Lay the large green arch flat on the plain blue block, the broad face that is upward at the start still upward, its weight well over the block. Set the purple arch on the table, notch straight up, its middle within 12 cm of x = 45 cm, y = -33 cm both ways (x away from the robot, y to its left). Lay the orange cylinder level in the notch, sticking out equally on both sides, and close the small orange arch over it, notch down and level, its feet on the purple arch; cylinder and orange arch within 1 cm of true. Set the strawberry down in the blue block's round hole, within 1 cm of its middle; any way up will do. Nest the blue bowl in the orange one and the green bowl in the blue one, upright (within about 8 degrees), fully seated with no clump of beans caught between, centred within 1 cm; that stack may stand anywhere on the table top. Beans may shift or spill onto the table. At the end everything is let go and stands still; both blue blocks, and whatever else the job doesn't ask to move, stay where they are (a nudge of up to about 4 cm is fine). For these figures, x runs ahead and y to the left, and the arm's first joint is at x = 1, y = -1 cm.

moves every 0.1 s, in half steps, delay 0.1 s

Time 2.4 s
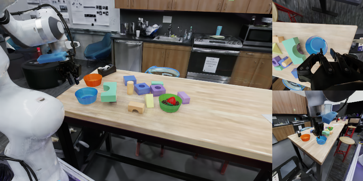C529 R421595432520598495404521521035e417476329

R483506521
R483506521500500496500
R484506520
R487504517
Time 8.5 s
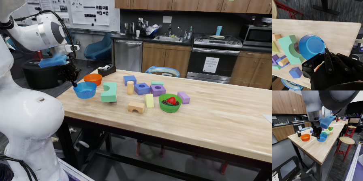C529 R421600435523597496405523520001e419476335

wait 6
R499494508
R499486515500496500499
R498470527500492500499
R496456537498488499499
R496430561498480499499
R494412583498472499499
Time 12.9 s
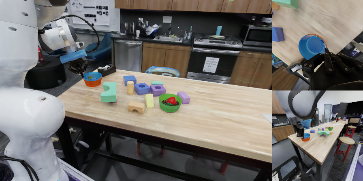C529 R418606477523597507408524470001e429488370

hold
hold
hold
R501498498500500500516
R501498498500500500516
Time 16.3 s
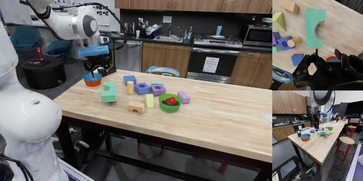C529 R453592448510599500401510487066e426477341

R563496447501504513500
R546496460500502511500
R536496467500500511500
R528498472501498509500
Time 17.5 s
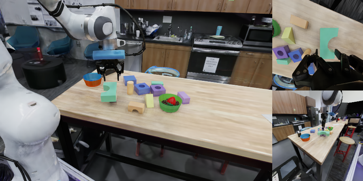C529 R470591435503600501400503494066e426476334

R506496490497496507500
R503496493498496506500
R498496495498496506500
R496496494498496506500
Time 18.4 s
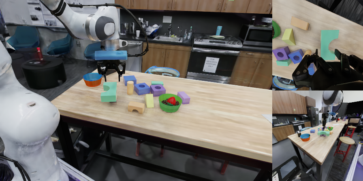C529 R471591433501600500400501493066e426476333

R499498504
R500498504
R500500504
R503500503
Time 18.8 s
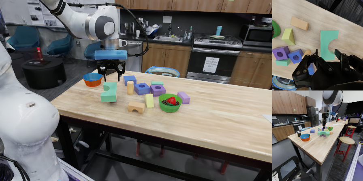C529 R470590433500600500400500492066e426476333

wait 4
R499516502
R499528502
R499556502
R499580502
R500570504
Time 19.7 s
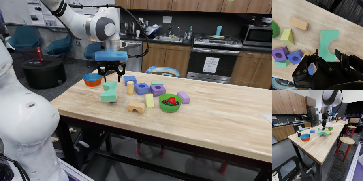C529 R470593433500600499400500492066e427476335

R501568503
R502558505
R502548505
R503540503
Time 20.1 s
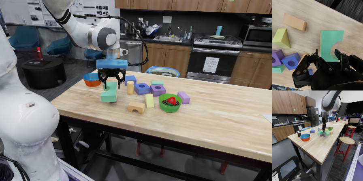C529 R470602433499600498400498492066e430477340

R503530503
R503522503
R503516503503500497460
R502512501503500497460
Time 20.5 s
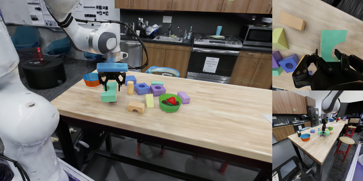C529 R470605433498600498400498492064e431477342

R504510501503500497460
R504508501504500495460
R504508501504500495460
R502508501503500497466
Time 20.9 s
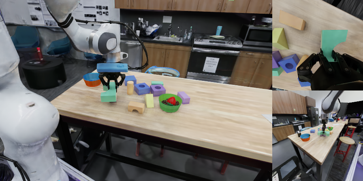C529 R470606434498600499400498493034e431477342

R501508498501500496466
R501506498501500498466
R501506498
R501506498
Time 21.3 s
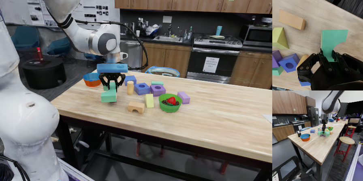C529 R470606434499600500400499492034e431477342

R501506498
R501506498
R501486498
R501468498
R501456498
R500444496
R500448496
R498458493
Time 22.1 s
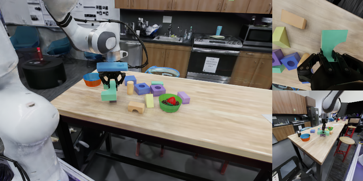C529 R471604434500600501400500492034e430477341

R497468492
R497476492
R497480492
R497480492
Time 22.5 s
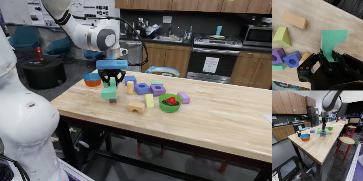C529 R471601435500600502400500492034e429477339

R498480495
R499484497
R499492497
hold
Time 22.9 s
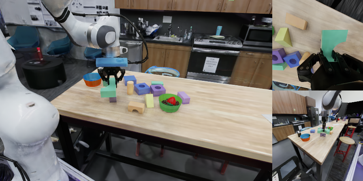C529 R471599434500600500400500492034e429476338

hold
R500504500
hold
R500504500
R499504502
R497504501
R497504501
R497504501
R500504500
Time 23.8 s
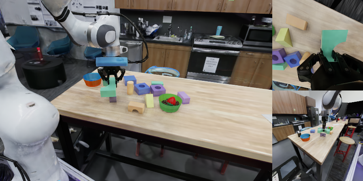C529 R471598434499600500400499492034e428476338

hold
hold
hold
hold
hold
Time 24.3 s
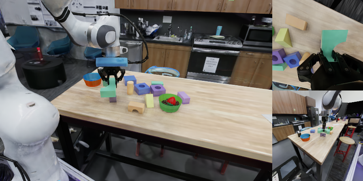C529 R471599433499600499400499493034e429476338

hold
R504490512501504498490
R508480523501508498490
R520466544501518498490
R528454562500526500490
R534456579497534501490
R541464589497538503490
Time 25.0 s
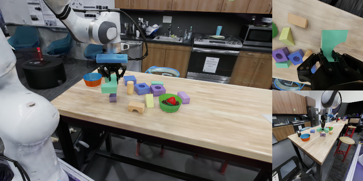C529 R473594438500600501400500501034e430477339

R543474589497538503490
R545488594496540505490
R547496595496542505490
R546498593496540505490
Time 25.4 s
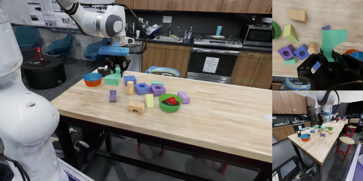C529 R477590449500600502401500516034e433478346

R548502593497540503490
R547504595497542503490
R544504592497540503490
R543514594497540503490
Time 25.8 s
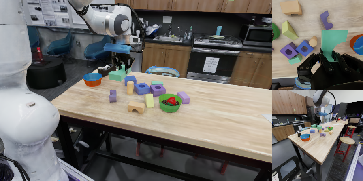C529 R483590461499600502407498536034e440482356

R542522596497540503490
R541528595497538503490
R537536587497534503490
R531540574497528503490
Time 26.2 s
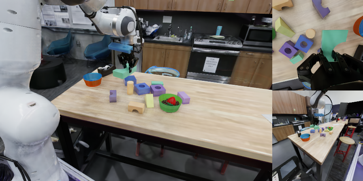C529 R489593474499600503416497555034e446489367

R526538561497524503490
R518526543497518503490
R513522533497514501490
R510518525497510501490
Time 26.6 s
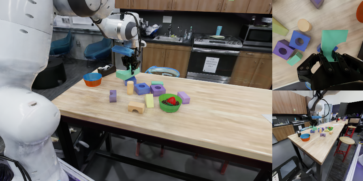C529 R493600482498600503423497563034e450495375

R509516521497508501490
R508514518497508501490
R508514514497506501490
R505514510
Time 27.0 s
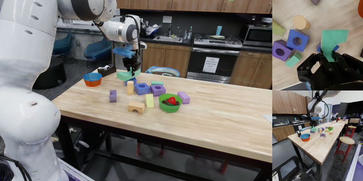C529 R493603484498600502425497566034e451498378

R503514510
R503512510
R503510510
R505504510
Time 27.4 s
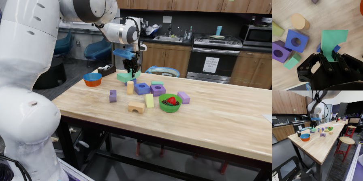C529 R493605484497600501425497566034e451499379

R505502510
R505502510
R505502510
R505502510
R505502510
R505502510
R503502508
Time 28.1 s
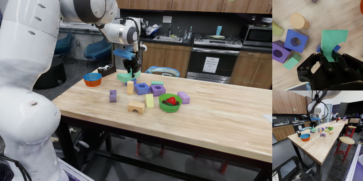C529 R494606484497600501425497566034e451499379

R501502503
R500502500
hold
hold
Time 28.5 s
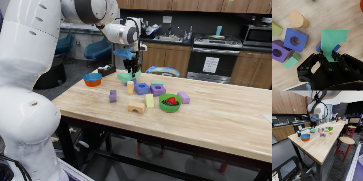C529 R494606485497600502426497567034e452500380

R499500497500500500514
R499500497500500500506
R499500497500500500506
hold
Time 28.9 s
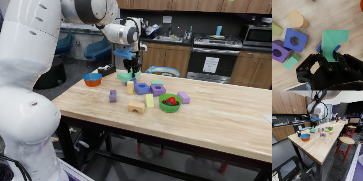C529 R494606485497600501426497567040e452500380

hold
R501496498
R501496498
R500496500
R500496500
R500496500
R501472498500500500536
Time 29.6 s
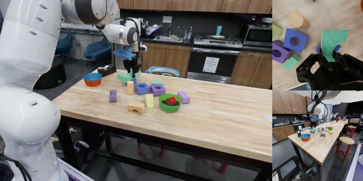C529 R494606485497600501426497567040e452500380

R501448498500500500536
R505432491500500500533
R508424479498500499523
R523436457
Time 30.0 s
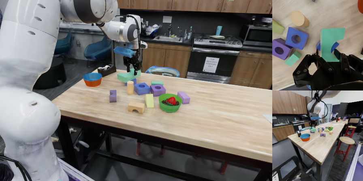C529 R495601486498600502426497567067e451499379

R536452441497498501492
R548472424497498503488
R554486409497496503491
R554494405497494503500
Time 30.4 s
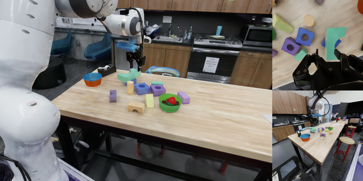C529 R502594481500600502427498569064e451496375

R552496404499494504500
R549496407499494504500
R546496413500494504500
R546496415503494503500
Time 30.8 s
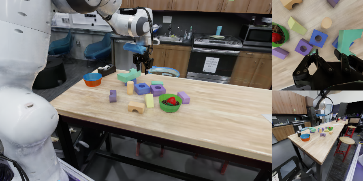C529 R512593468500600499428501569064e452493370

R547498417503492503500
R546498419505492504500
R546498419505494504500
R548498420505494504500
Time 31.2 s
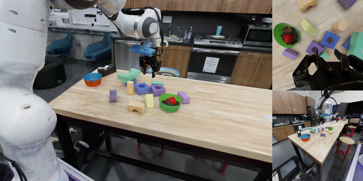C529 R522593457501600498427502569064e453490366

R545498421505494504500
R547498424507494505500
R546498425507494505500
R546498425507494505500
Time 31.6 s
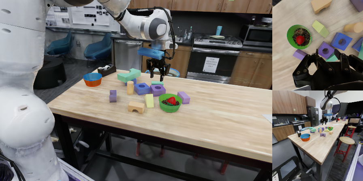C529 R531593445501600497427503569064e455489362

R546502425507494503500
R545504427507494503500
R540504434507494503500
R528504451507494505500
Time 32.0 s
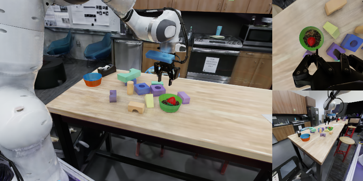C529 R540593435501600497427503569064e456488359

R520506460507494505500
R514508469507494503500
R513510473507494503500
R511512476507496503500
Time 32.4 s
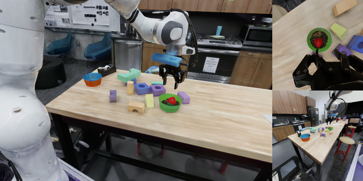C529 R545594427501600497427503568064e457488357

R508510479507496503500
R506510485507496503500
R504510489507494503500
R504512491505494504500
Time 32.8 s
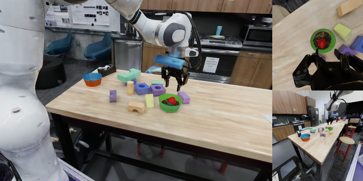C529 R548595423501600497427503569064e458488357

R504516491505494504500
R504518491506494502500
R502516494507494503500
R501514496507496503500
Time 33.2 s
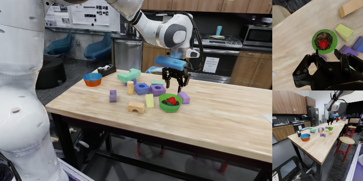C529 R549596422501600497427503568064e458488356

R500510500507496505500
R499508502507496505500
R499508504505494504500
R499508504506494502500
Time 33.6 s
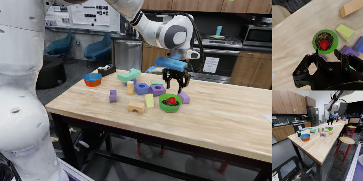C529 R549597421501600497427503569064e458488356

R499508502506496502500
R499506502
R499504502
hold
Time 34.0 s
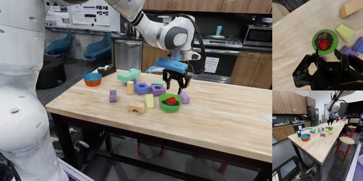C529 R549598421500600500426500567064e459488356

R499500504
hold
hold
hold
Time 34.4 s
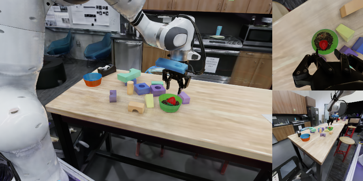C529 R549598422500600500426500567064e459488356

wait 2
R499514497500512500500
R498528495500524500500
R497550492498540499500
R496568488498550499500
R497570490498542499500
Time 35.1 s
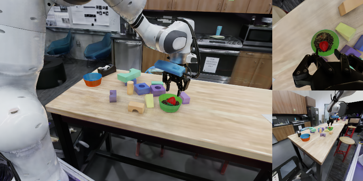C529 R549600421500600501431499572064e459488356

R498566493498530499500
R501550498498518499500
R501534503498512499500
R501520503498508499500
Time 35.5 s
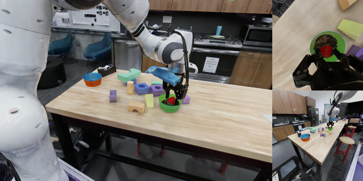C529 R548611420500600500443499582064e462491358

R501510503498506499500
R499504502498506499460
R501500503498506499460
R501498503498506499460
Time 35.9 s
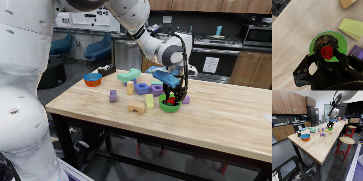C529 R548614420499600500444499583055e463492359

R501498503498506499460
R501500503498506499460
R501500503498504499460
R499500502498502499460
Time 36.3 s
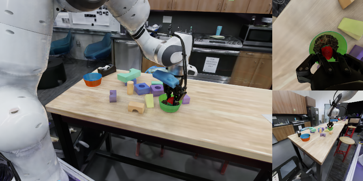C529 R549614420499600500445499584041e463492359

R499500502498500499460
hold
hold
hold
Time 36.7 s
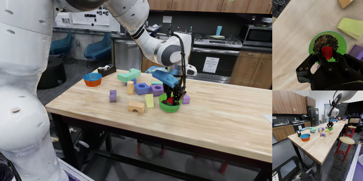C529 R548614420500600500446500584041e462492360

hold
R503498499
R503496499
R503452499
R503408499
R499398497
R494402493
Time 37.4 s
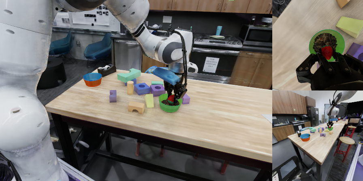C529 R550609421500600500446500584041e462491359

R490432488
R489462485
R489484483
R489492483
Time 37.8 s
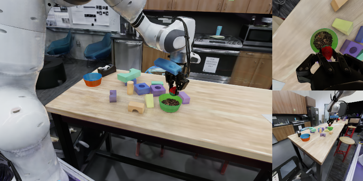C529 R550599422500600501445499584041e459489357

R490492488
R493492491
R494492493
R493496495
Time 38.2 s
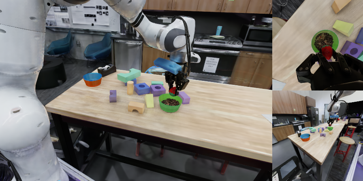C529 R549599421500600499445500584041e459488356

R495498496
hold
hold
hold
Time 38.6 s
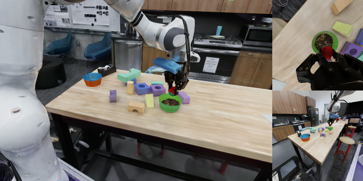C529 R548598420499600499445500584041e458488356

R501502503
R503502503
R503502503
R503502503
R503502503
R503502503
R496492511
R488480519
R472462534
R459446544
R445442554
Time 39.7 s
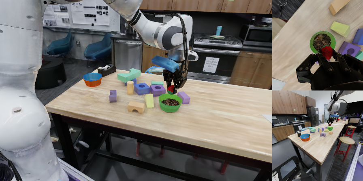C529 R546596423500600500445500584041e457487356

R438444560
R436450561
R435464563
R434476565
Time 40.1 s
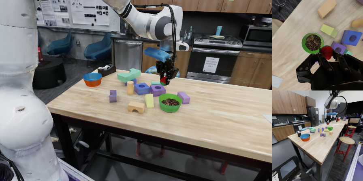C529 R538590431501600500445500584041e453485355

R435484563
R434498565
R434506565
R436512565
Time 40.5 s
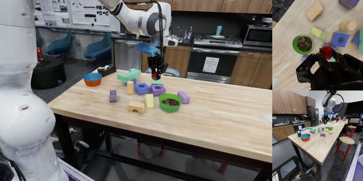C529 R527587442501600501445500584041e450485357

R441528563
R447546561
R454558559
R465566557
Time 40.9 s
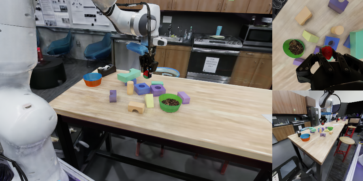C529 R517589449500600500445500584041e448485359

R474566552
R481558544
R492552533
R499544525
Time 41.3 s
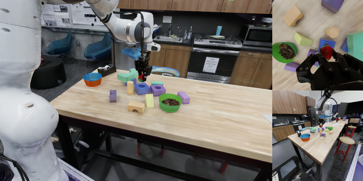C529 R510598456500600499445501584041e449488364

R504538519
R505532515
R506530513
R504528512
